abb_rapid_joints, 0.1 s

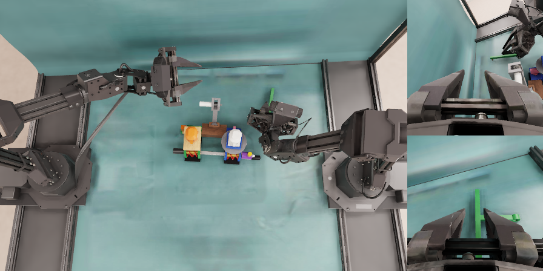R joints -10 17 45 -79 63 158, 232 -210 63, 88 -10 -47, -19 -97 -15, 29. L joints 36 -3 28 74 -20 -35, 243 25 259, 25 -92 -31, -88 -9 -47, 33. Camera -159 -6 1039, 28 2 -96, 1 -100 -1
T_ROB_R: MoveAbsJ [-10.1,16.9,44.8,-78.5,63.4,157.9], vmax, fine, tool0;
T_ROB_R: g_MoveTo 28.6;
T_ROB_L: MoveAbsJ [36.3,-3.2,27.9,73.6,-20.4,-35.5], vmax, fine, tool0;
T_ROB_L: g_MoveTo 32.7;

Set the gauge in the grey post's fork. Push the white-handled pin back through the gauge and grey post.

T_ROB_R: g_MoveTo 27.6;
T_ROB_L: MoveAbsJ [44.4,-5.3,34.7,79.3,-41.5,-53.1], vmax, fine, tool0;
T_ROB_L: g_MoveTo 31.9;
